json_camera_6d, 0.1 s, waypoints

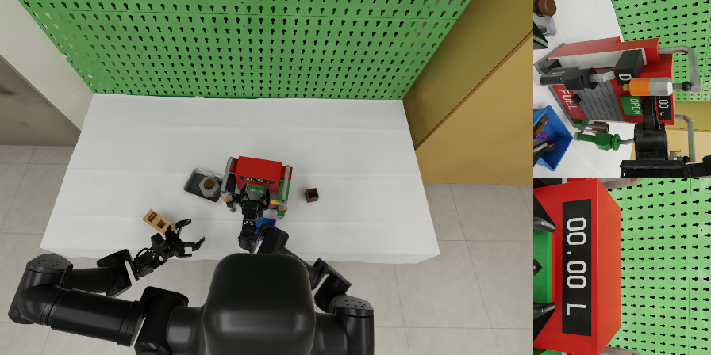R -38 36 1041, 14 -82 56, 99 14 -4, 64. L -261 197 1026, 72 -46 51, 65 69 -30, 82. Camera 1249, 2 -42 -91
{"right": {"position": [-0.038, 0.036, 1.041], "rotation": [0.050, -0.561, -0.826, 0.989, 0.143, -0.036], "gripper": 0.064}, "left": {"position": [-0.261, 0.197, 1.026], "rotation": [0.218, -0.553, -0.804, 0.654, 0.694, -0.301], "gripper": 0.082}}

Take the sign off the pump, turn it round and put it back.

{"right": {"position": [-0.039, 0.039, 1.047], "rotation": [0.040, -0.561, -0.827, 0.990, 0.135, -0.044], "gripper": 0.023}, "left": {"position": [-0.261, 0.197, 1.026], "rotation": [0.213, -0.553, -0.805, 0.654, 0.693, -0.303], "gripper": 0.083}}
